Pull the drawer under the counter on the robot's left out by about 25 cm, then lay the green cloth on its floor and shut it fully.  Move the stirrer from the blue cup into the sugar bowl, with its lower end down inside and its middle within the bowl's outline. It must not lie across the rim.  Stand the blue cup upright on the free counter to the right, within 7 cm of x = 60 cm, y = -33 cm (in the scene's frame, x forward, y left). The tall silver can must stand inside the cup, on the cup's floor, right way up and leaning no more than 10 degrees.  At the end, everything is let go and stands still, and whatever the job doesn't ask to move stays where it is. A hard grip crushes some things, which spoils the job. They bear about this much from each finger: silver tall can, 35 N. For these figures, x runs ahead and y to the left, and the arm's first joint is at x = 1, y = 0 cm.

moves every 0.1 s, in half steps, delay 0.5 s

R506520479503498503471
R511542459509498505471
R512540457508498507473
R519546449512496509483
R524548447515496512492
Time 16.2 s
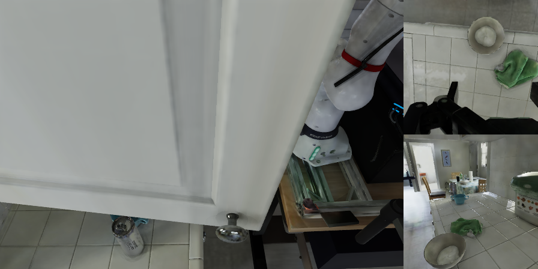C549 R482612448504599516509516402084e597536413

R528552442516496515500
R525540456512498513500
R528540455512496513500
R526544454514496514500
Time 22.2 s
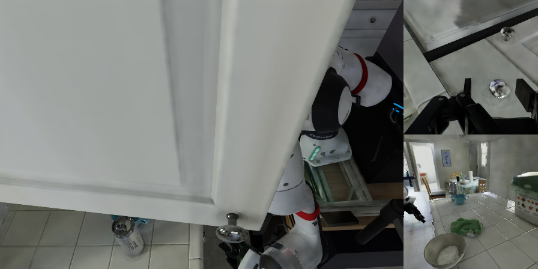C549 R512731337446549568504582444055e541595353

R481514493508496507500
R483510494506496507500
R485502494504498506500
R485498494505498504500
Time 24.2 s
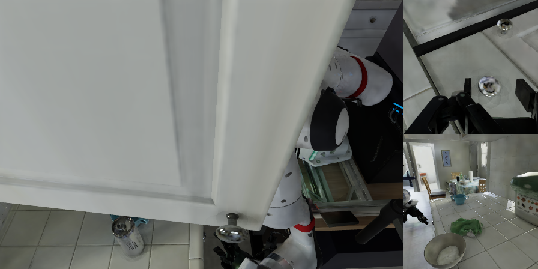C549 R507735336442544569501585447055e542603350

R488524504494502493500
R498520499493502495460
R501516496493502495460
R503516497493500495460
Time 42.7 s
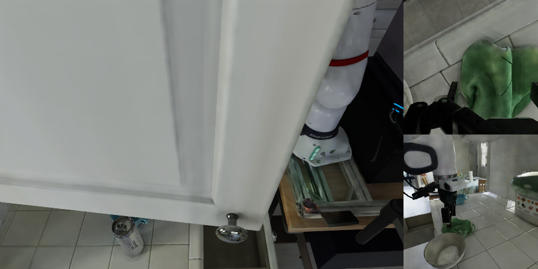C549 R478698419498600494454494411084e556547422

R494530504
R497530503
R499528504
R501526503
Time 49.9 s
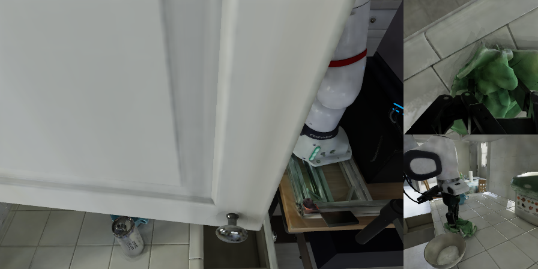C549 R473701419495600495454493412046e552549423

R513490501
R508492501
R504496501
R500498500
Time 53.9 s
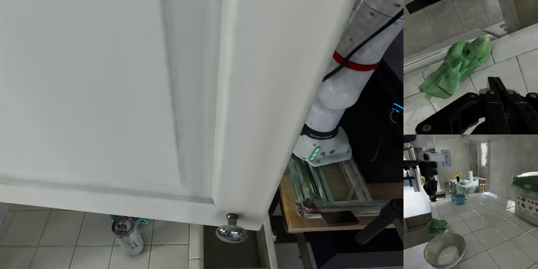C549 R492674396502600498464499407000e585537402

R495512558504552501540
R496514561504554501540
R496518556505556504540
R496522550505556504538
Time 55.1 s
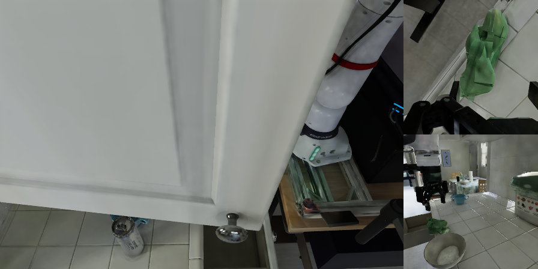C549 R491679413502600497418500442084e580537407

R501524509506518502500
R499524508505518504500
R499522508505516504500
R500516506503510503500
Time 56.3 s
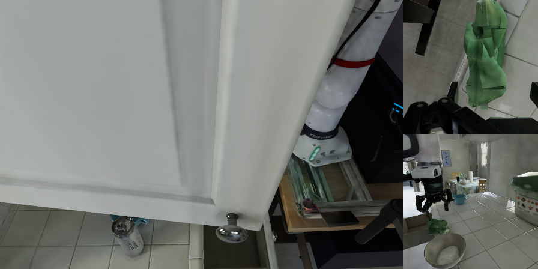C549 R491687415501600498408500462084e573539412

hold
hold
hold
hold
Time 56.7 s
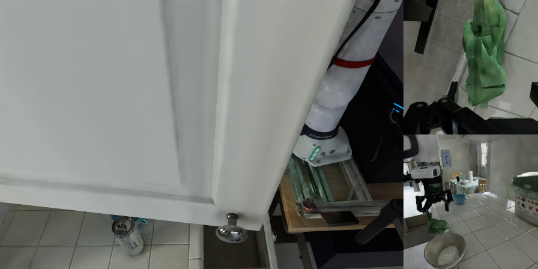C549 R491687415500600499407500463084e573539412

R501518496
R504538491
R505554487498498499500
R505562487
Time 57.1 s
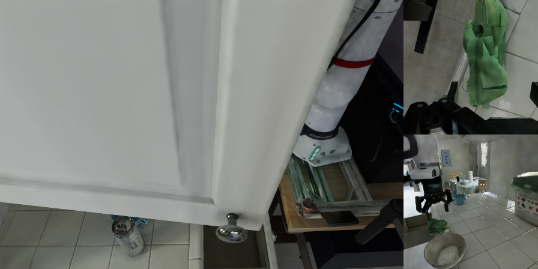C549 R491687416500600500407500464084e572539412

R502562490
R500558496
R498542495
R494536493
R489530494
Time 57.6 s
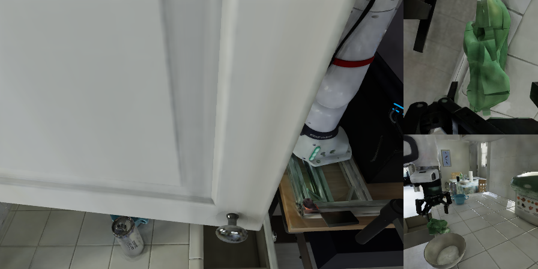C549 R492692414499600501407499463084e569540414

R489528496
R489522496
R488522498
R488522498
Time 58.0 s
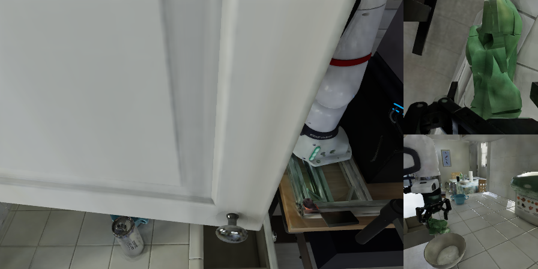C549 R493700414500600499407499463084e562543418

R488522498
R488520498
R488516498
R487514499
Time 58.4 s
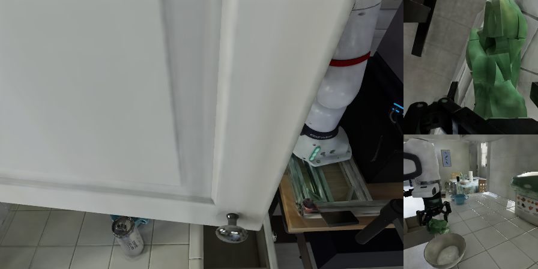C549 R493703414499600499407499463084e559545420

R487510499
R489508500
R489506500503500499460
R489504500503500499460
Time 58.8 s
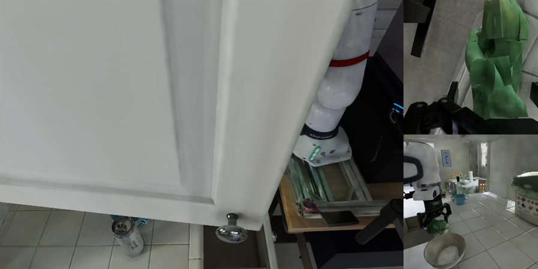C549 R493705414500600499407499463084e557546421

R489504500503500499460
R489504500501500498460
R493504502501500498460
R497504501501500498460
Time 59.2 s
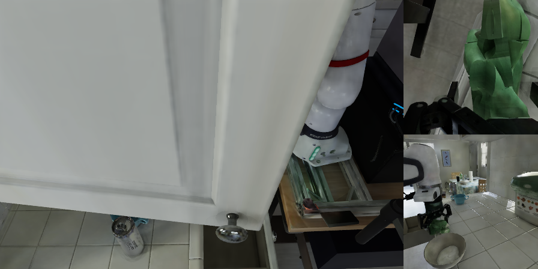C549 R493706414500600499407499463083e556547421

R504506501499500497460
R506508500499500497460
R506508500499500497460
R506506500
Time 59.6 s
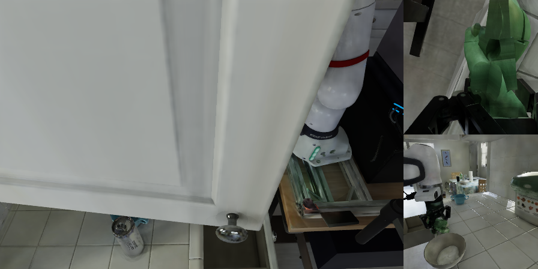C549 R491706414499600500407499463047e555547421

R506506500
R506508500
R506508500
R506508500
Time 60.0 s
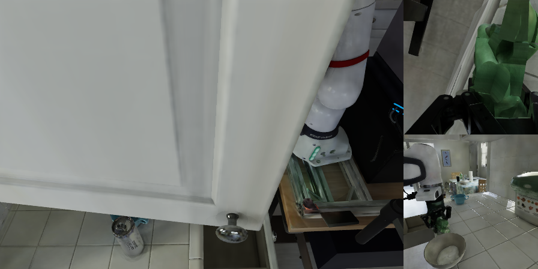C549 R491706414499600500407499463046e555547420

R506508500
R506508500
R506508500
R506508500
R506508500
R506508500
R506508500
R504494500
R504480500
R495470496
R489460494
R487460495501498496460
R487462499501498496460
R489468500501498496460
R491470501501498498460
R495474502501498498460
R501478503501498496460
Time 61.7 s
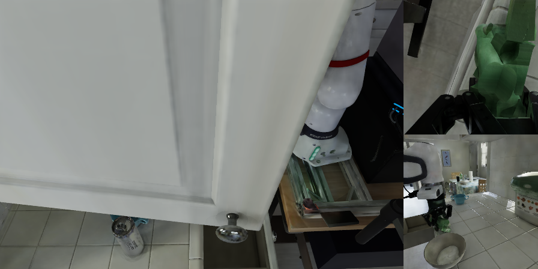C549 R489704412499600499407498464043e556547420

R506480502
R507480503
R508482501
R508482501
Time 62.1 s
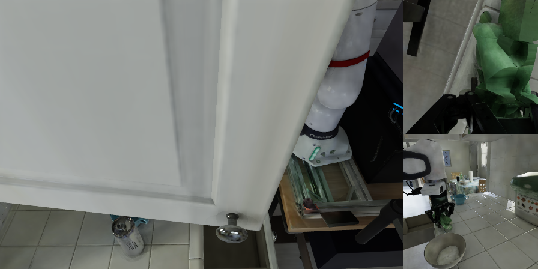C549 R486702412498600500407498464040e556546420

R507482503
R505486504
R504490506
R505496504
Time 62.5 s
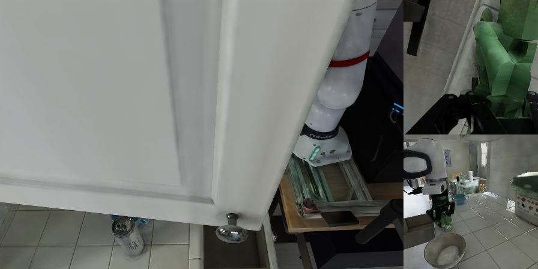C549 R485701412499600500407499464038e557546419

R506502502
R506504500
R505504498
R503502497
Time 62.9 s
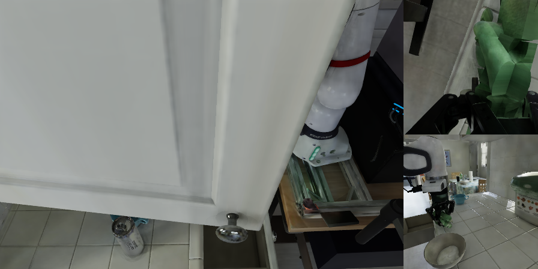C549 R486699412500600500407500463038e558545419

hold
hold
hold
hold
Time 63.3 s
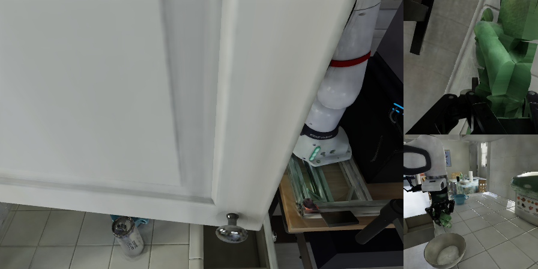C549 R486699412501600500407501463038e559545418

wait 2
R498476478
R499454457
R504446433502496501490
R512444423507492498490
R517450416510490497490
R516466440508494497490
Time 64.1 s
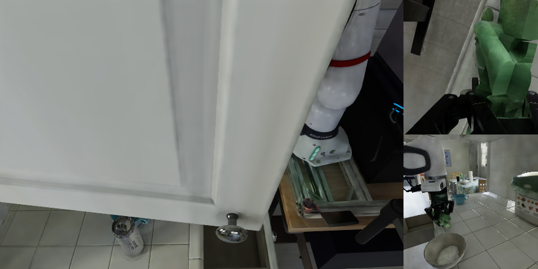C549 R487699411501600500407501463038e560544417

R516480435510496497490
R515490431510494495490
R514498418513492494490
R509498437512494496490
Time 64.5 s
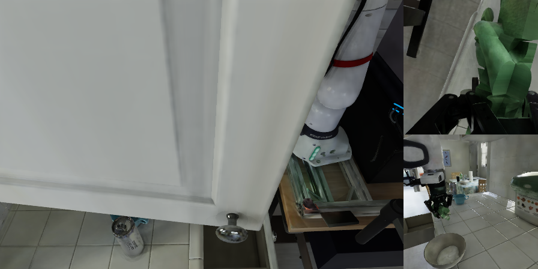C549 R486692402499600500408499460038e564542414

R502498432512492496490
R496498430514492497490
R497498418514490497490
R494502431512492496490
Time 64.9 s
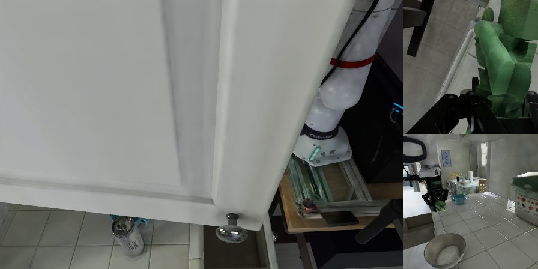C549 R488689391499600503410500456038e567541409

R500506427512492496490
R503510424513490494490
R507512415515488495490
R503512430512492496490
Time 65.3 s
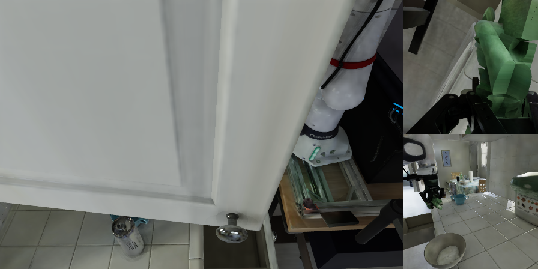C549 R491688378499600508413503451037e568541406

R513514432512492496490
R525516435512492496490
R536516428514490497490
R526514442512492496490
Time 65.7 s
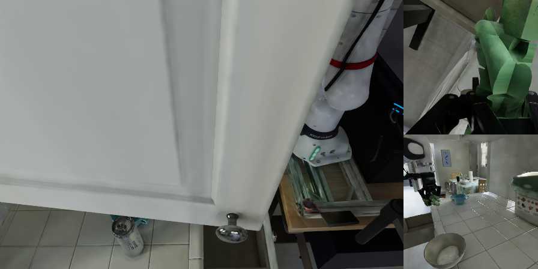C549 R493687367500599513416507446037e567541403

R535514447513492499490
R543516454513490499490
R554518452515488499490
R545518461513492499490
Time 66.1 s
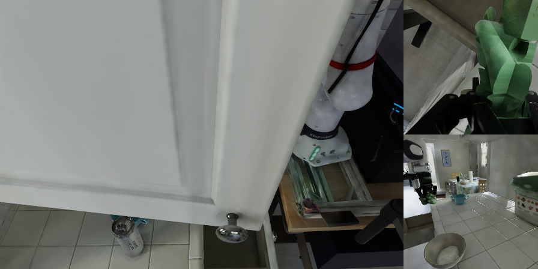C549 R499688357500599517420510441037e565542400

R549524465513492499490
R555532467513490499490
R565540465515488499490
R549534472513490501490
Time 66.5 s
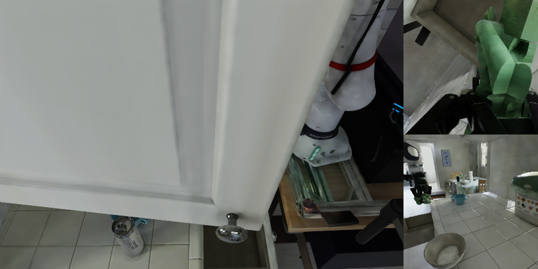C549 R505689351500598521423513438037e565543398

R536554477511494500490
R521572484508498501490
R516594487
R508580486
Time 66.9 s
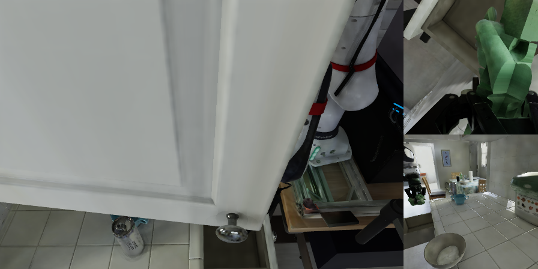C549 R515691345500597526427517434037e565543395

R498590482
R488598481
R484610481
R488596481
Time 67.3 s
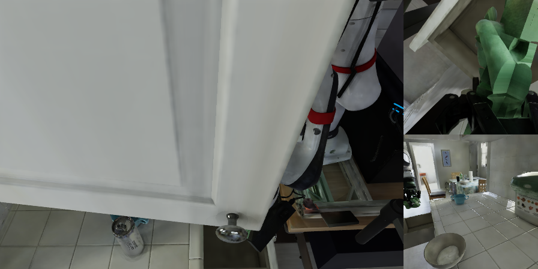C549 R522697342498595530429520432036e562545392

R490602481
R488606481
R486604482
R487606484
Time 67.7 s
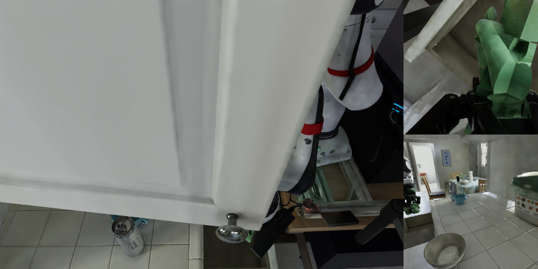C549 R524708343499595531429521433036e552552388

R489608485
R488608487
R490608488
R489608489
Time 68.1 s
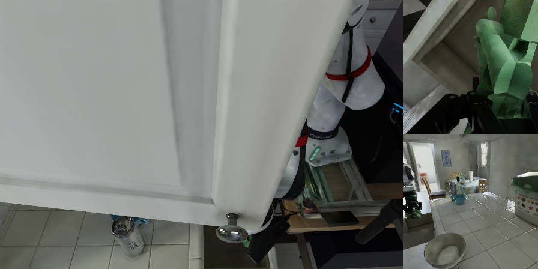C549 R524718342500595531429522433036e545559384

R489608489
R489602489
R490596492
R490576492
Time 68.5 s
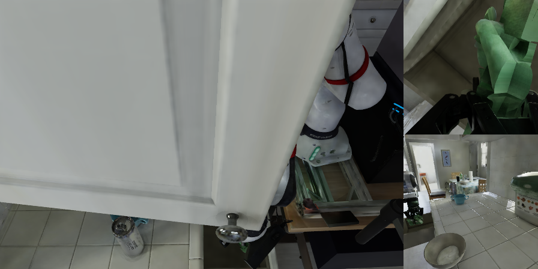C549 R524731342500595531429522433036e538568379

R489558494
R489542496499498504540
R489534496499498504540
R490530498500498504540
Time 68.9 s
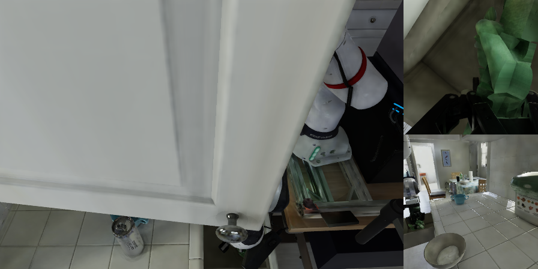C549 R524742341501595531429522433036e534576375

R494530500500498504540
R497528501500498504531
R500522500499498502523
R498486499499500502514
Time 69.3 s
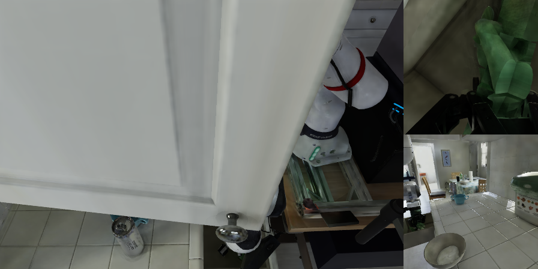C549 R524745341501595531429522433044e533580373

R496450499500500500505
R497406497
R503370499
R517344506
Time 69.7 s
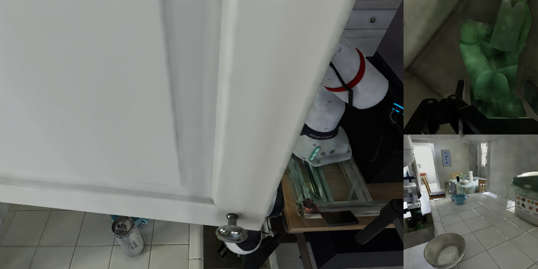C549 R523748341499595531429521433074e532582372

R529328520505498498500
R529364530507498498500
R533374536509498499500
R535380537510498497500
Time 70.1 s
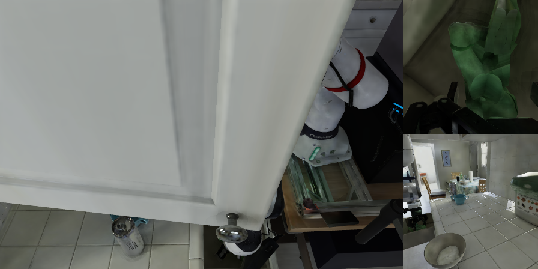C549 R522744337498596528429519433084e534579373

R534394534508498495500
R530402535508498497500
R522428538508498497500
R519450539508498497500
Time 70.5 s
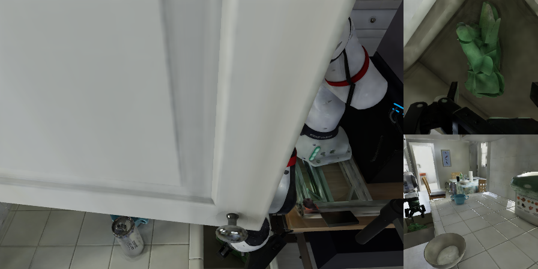C549 R523728334497596527428517432084e540567377

R517466541508498497500
R516474538508498495500
R514478535508498495500
R513476533508498497500
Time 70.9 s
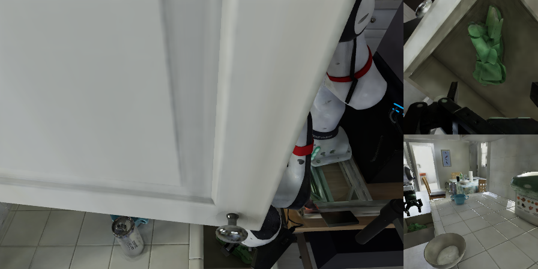C549 R526716333497596527428517433084e547558381

R510478525505498498500
R506482517
R503488510
R500494504
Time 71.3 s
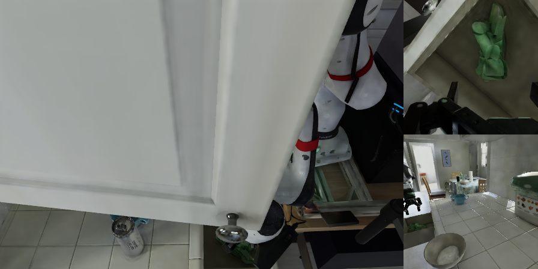C549 R527714335498596528429518432084e550556382

hold
R499504497
R500506496
R500506496
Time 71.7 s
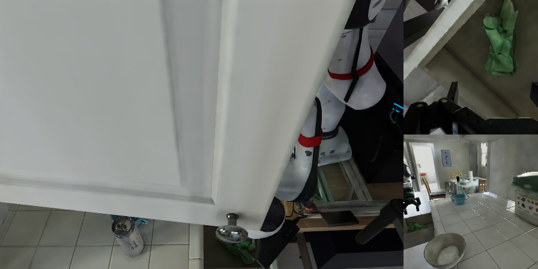C549 R528711338498595531429520432084e551554384

R500506496
R500506496
R500506496
R500506496
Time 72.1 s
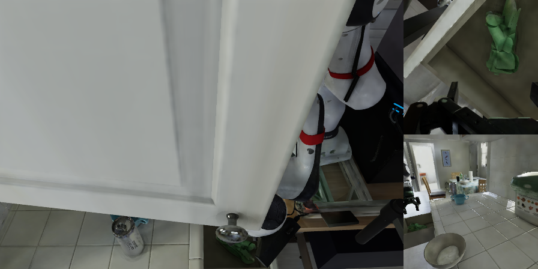C549 R528711339498595531429521432084e552553384

R500506496
R500506496
R500504496
R498504495
R498502495
R497502497
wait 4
R522498491504490500460
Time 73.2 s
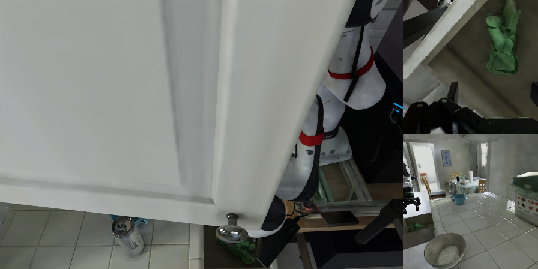C549 R528711338499595531429521432084e552554384

R547498484509480499460
R573496476514468497460
R590494472518460498460
R579492477517462500460
R575490477517462500467
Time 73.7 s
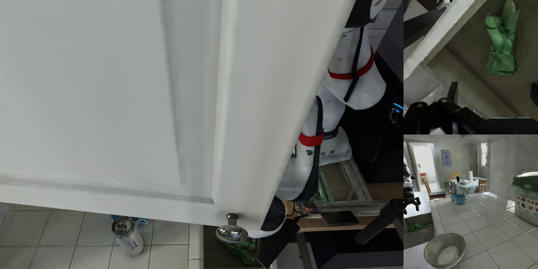C549 R528712338499595531430521432082e552554383

R572492478517460500476
R561492480517464500485
R564498477520458499494
R567504474520454499500
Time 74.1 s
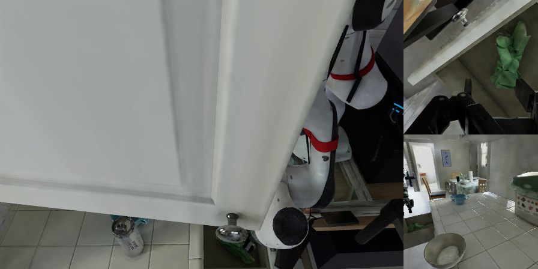C549 R539712334497594535439526425049e554554380

R564526471522448498500
R558548471524446498500
R535572475523448496500
R515592478523452496500
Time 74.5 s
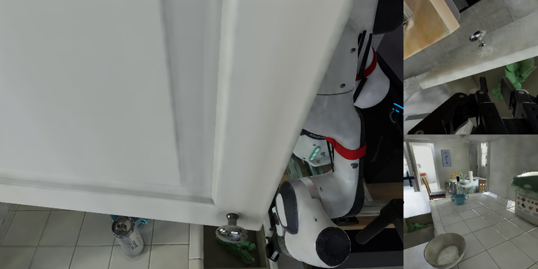C549 R552710330490590542455533417020e558556373

R497588486519462496500
R470586489519464501500
R451582488518464505500
R449564487515468506500
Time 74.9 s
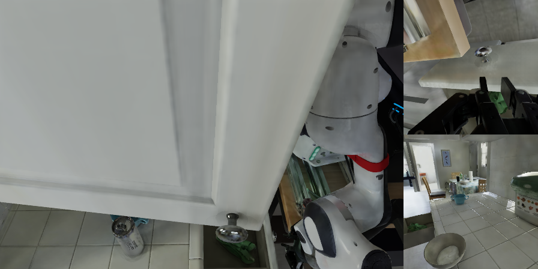C549 R563714326480586546478542412020e559561364

R435542486513474511500
R419522489510478514500
R406510488508480518500
R393502489507482522500
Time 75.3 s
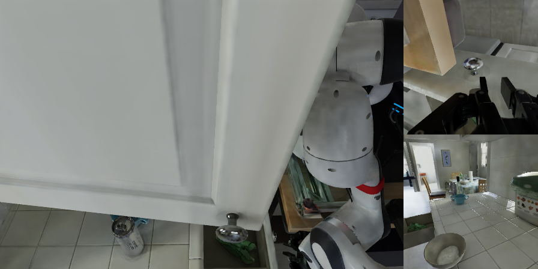C549 R562727325472582549494550413020e556572355

R379500491506482524500
R378500490507482522500
R377500492507480522500
R377502492508480524500
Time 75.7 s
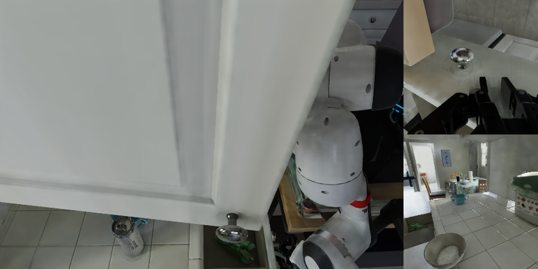C549 R555733325466579550500554416020e555579350

R381502491508480524500
R384504490508482524500
R384504490509482522500
R387506489507484520500
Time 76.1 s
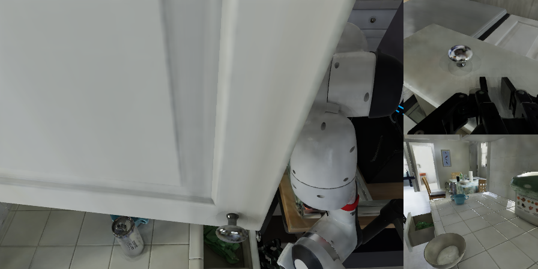C549 R539734325455574549501556417020e555581349

R385506488507482520500
R382506490509482522500
R397504489507482520500
R412502490506486517500
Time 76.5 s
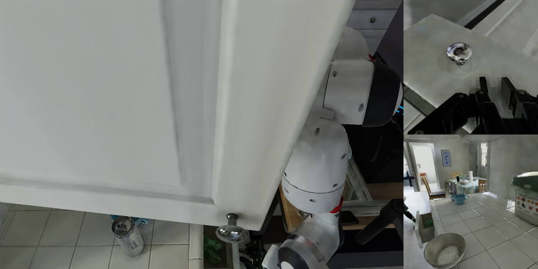C549 R524736325445568548501558418020e554584348

R425500489507488515500
R432498487505490510500
R436498489505490508500
R449496487504492506500
